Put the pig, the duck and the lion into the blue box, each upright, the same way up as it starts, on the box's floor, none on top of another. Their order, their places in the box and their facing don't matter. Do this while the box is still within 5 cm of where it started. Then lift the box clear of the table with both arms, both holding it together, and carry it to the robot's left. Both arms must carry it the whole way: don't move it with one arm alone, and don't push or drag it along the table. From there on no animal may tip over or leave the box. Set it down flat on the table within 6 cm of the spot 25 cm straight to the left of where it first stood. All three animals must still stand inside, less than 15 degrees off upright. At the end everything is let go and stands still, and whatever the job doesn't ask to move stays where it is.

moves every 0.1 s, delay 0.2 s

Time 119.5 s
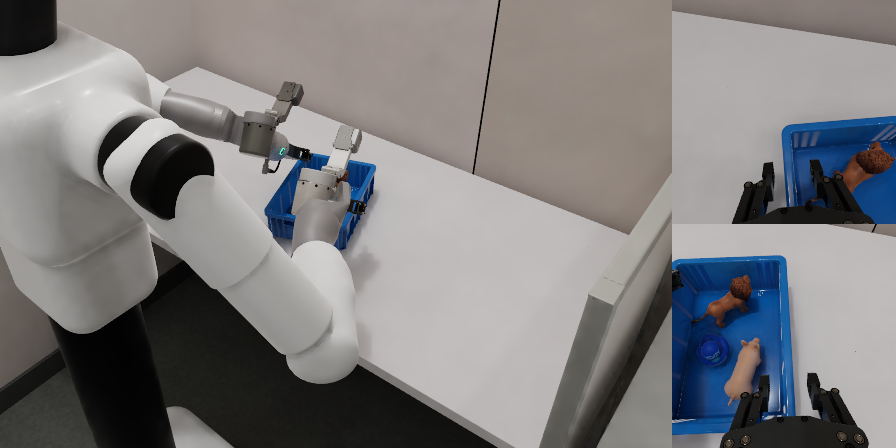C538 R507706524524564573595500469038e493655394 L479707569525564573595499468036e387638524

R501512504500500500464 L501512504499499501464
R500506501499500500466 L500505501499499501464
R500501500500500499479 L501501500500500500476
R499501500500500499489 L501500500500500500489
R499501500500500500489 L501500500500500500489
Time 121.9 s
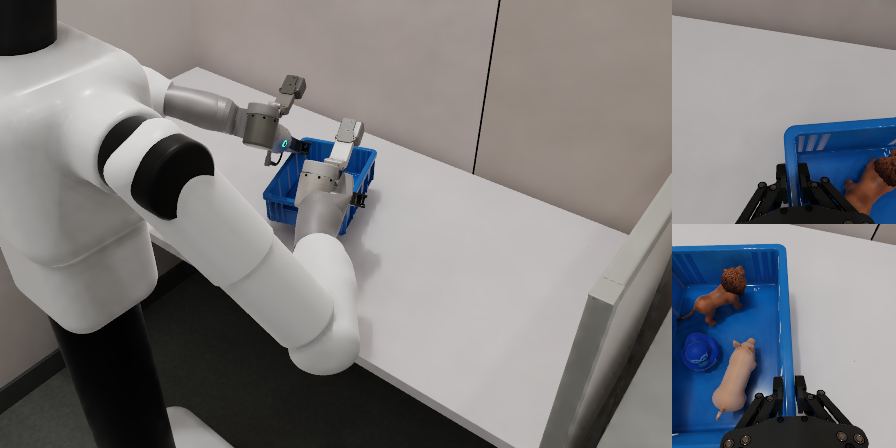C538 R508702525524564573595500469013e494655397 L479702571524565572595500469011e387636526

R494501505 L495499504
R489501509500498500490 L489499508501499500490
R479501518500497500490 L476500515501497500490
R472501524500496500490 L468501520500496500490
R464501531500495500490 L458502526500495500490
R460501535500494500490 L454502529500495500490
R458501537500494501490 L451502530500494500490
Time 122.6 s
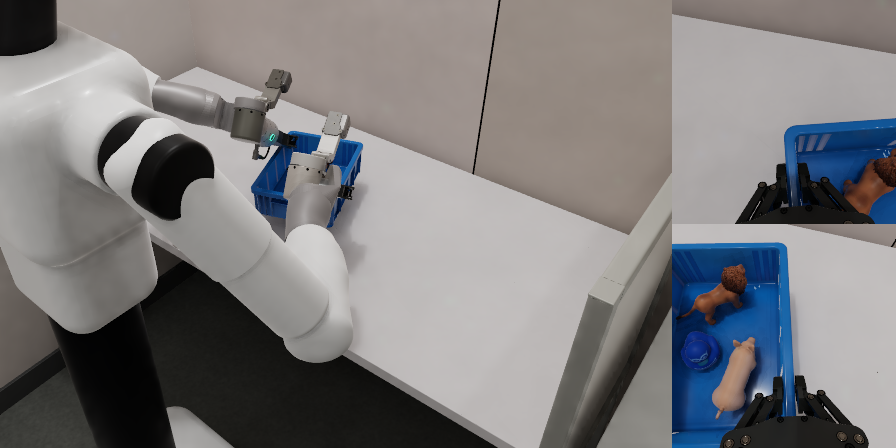C538 R498701534521564574596500473013e491656405 L468701579521564574596500473011e378634529

R458500537500494500490 L451502530500494500490
R458500537500494500490 L452502530500494500490
R458500537500494500490 L451502530499494500490
R458501537500494500490 L452502530499494500490
R459501536500494500490 L453503529500495501490
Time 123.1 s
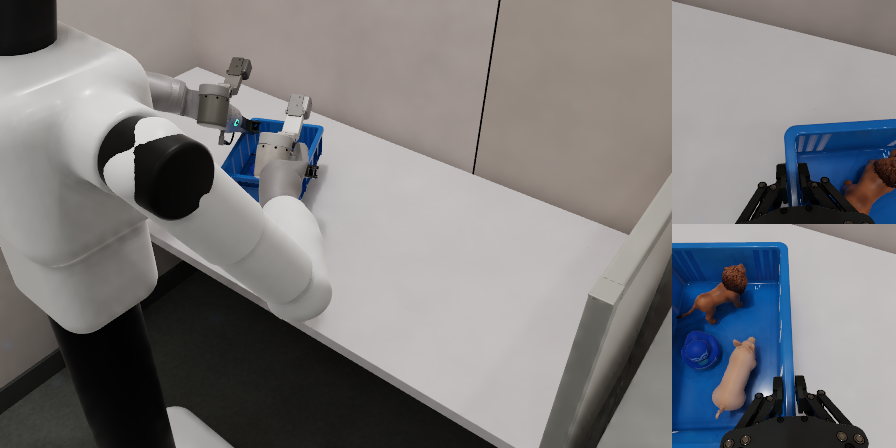C538 R481702551514564575598500482013e484655421 L447702593515564575598500481011e363631531

R466510529500495500490 L462511523500496501490e481502495
R473517523500496500490 L469519518500496500490e488507494
R483521512 L481523509
R490519506 L491522504
R495515502e500495507 L497517500
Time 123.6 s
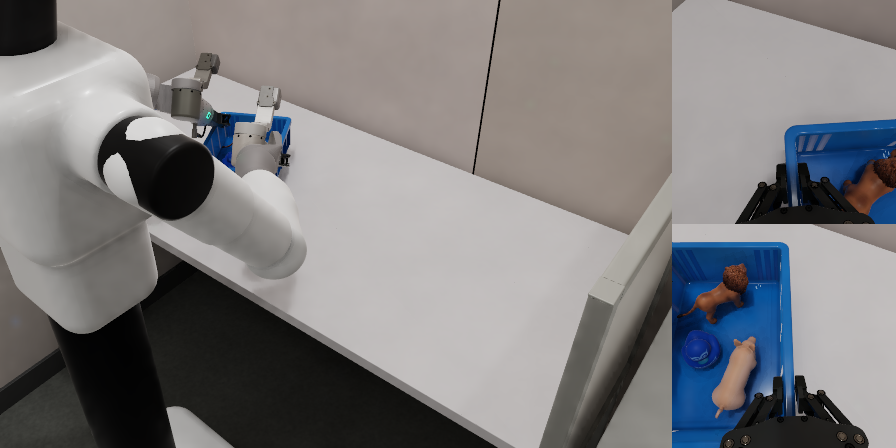C538 R465706565509564576599500489013e476651436 L429706604509564576599500488011e354630531

R496511501e502495505 L497513499
R498505501500499499522 L499507499500500500522
R498503500500499500522 L499505499500500501522
R499502500500500500518 L499504498500500501518
R503501500 L496504499500500501505
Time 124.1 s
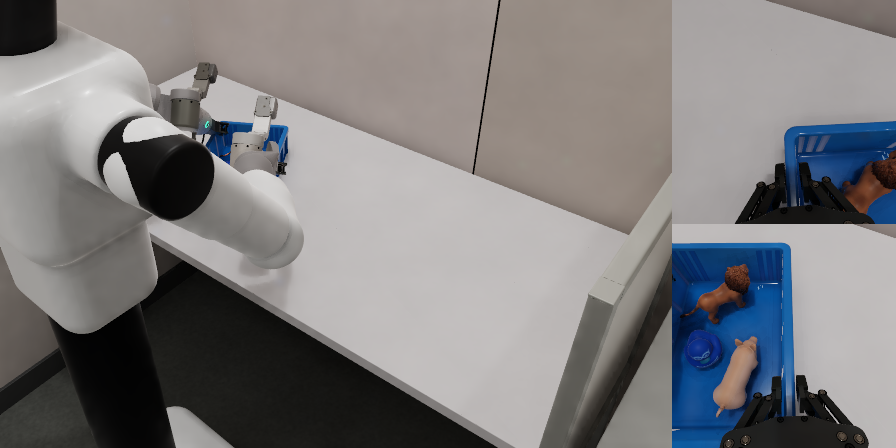C538 R463712566507564576600500490022e475649438 L428711605509564576599499489021e355632530

R504501500 L496504499
R503501500 L495504499
R503501500 L496504499
R502500500 L497503499
L498502499
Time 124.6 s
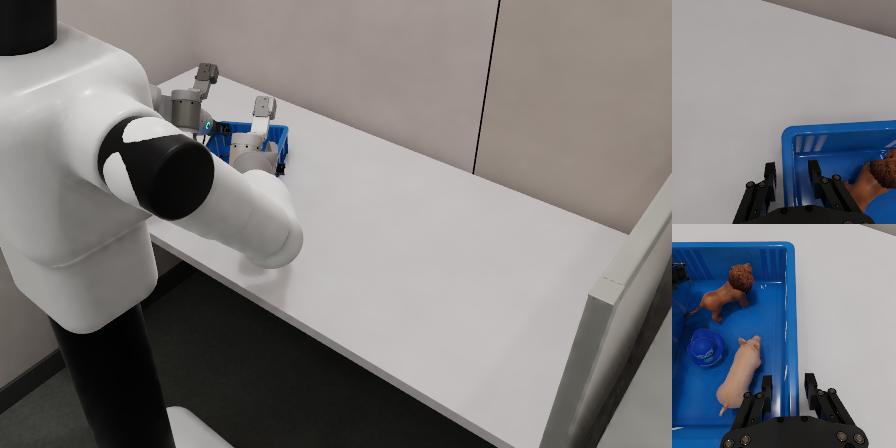C538 R463712566507564576600500490033e475649438 L428712605509564576599499488032e355632530

hold
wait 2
R500491497 L499491496499499500500
R500482494 L499483492
R501471489 L501469489
R501464486 L501462487
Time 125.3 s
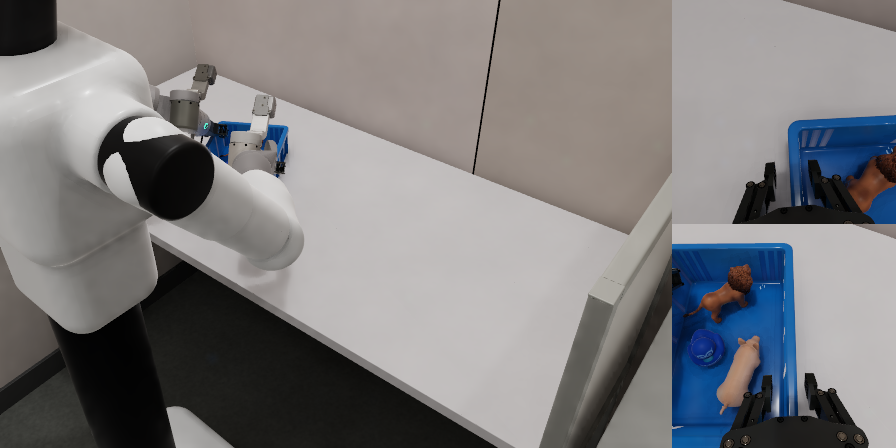C538 R463710565508565576599500490033e475650437 L426711604508565576599501490032e353632530

R500466488 L502465489
R499473491 L502471490
R500486495e510498496 L502483494
R501495498e508497499 L502492499
R502499500 L502498501
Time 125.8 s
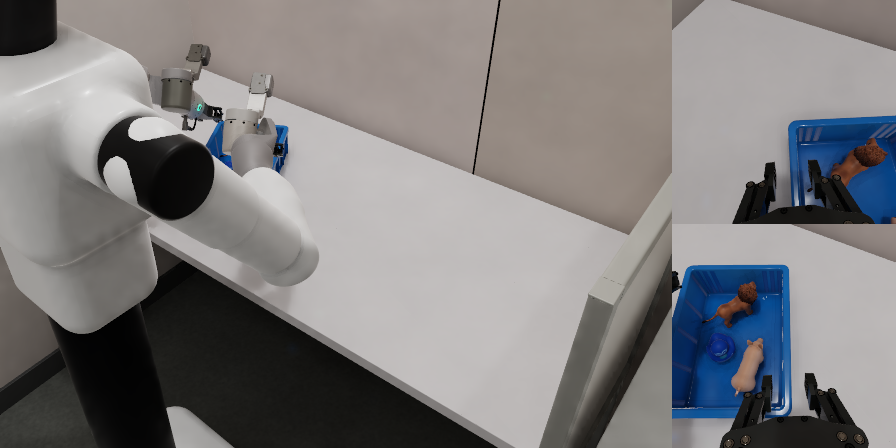C538 R463696560508565576599500490033e480652432 L425697598508565576599500490032e348627531

L501498501
L502498501
L502498500
hold
hold
hold
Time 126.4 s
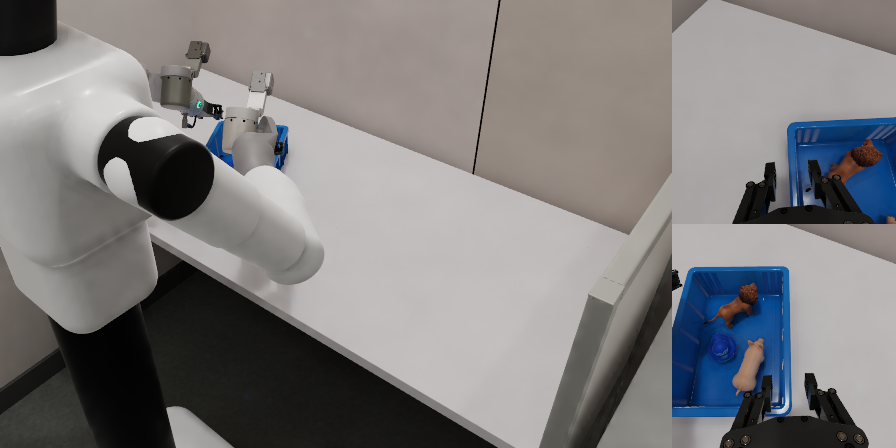C538 R463695560508564576599500490033e482651432 L426696598508565576599500489032e347626531

hold
hold
hold
hold
hold
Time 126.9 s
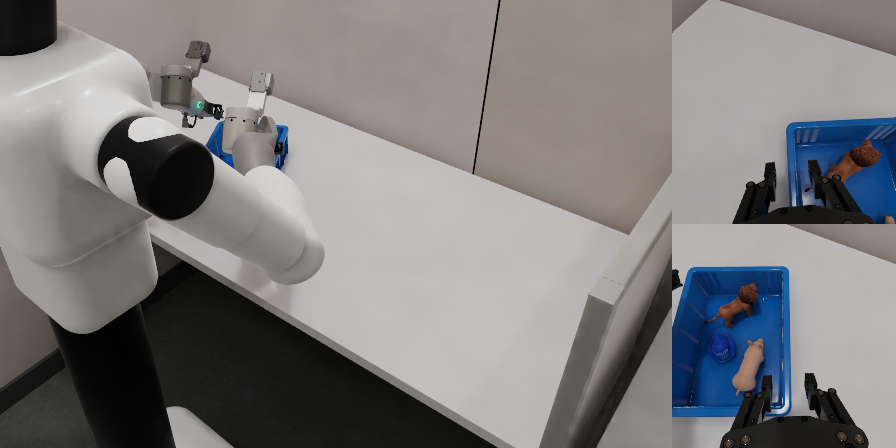C538 R463695560508564576599500490033e482651432 L426696598508565576599500489032e347626531

hold
hold
hold
hold
hold
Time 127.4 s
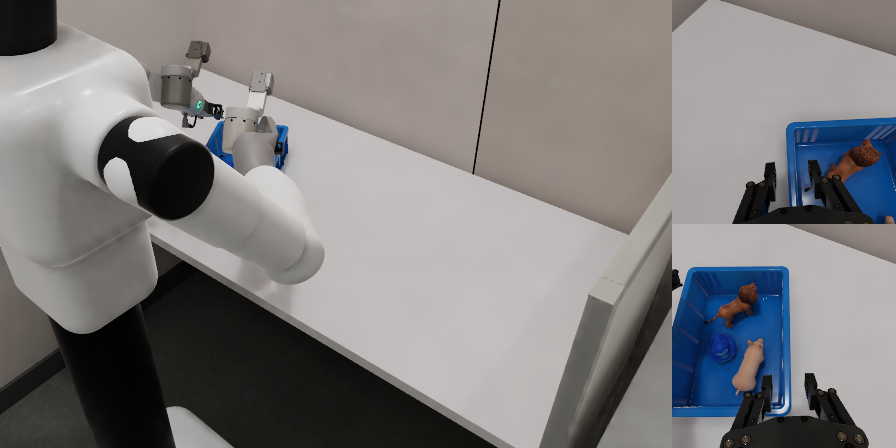C538 R463695560508564576599500490033e482651432 L426696598508565576599500489032e347626531

done
